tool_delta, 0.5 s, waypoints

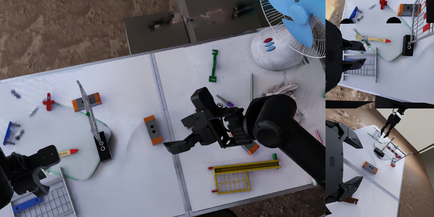R 26 1016 274, -69 72 6, 50 41 76, 107. L -368 1059 134, 0 100 1, 40 1 -91, 30. Camera 1112, 0 94 34, 100 0 0

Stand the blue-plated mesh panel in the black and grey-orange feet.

R500500500500500500499 L502499538500500500499
